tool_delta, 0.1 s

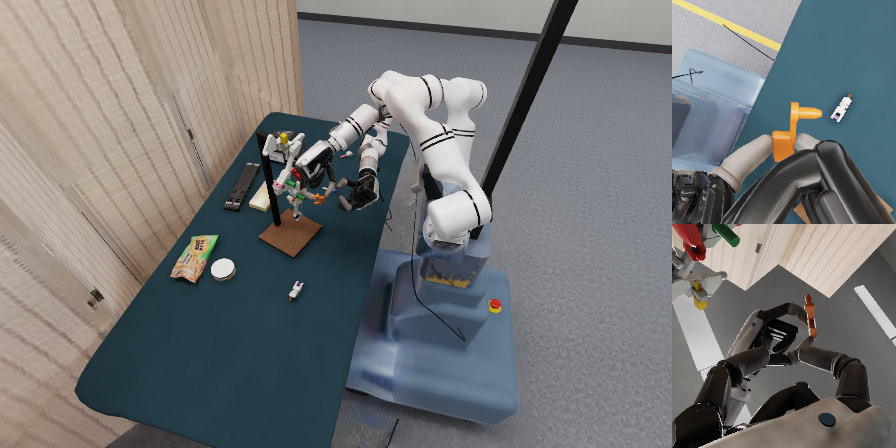R 10 759 761, -73 -56 -40, 21 37 -91, 25, tips 14 95 119, 4 120 150, -8 77 94, -25 82 78, -43 76 77. L -42 699 681, 19 88 -44, -98 13 -17, 16, tips 17 96 113, 44 112 139, 34 76 79, 51 74 70, 61 81 51. Camera 1053, 0 76 64, 100 0 0

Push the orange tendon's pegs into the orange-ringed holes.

R493521511491493490501t500500500i500500500l500500500 L500500500500500500484t500500500m500500500
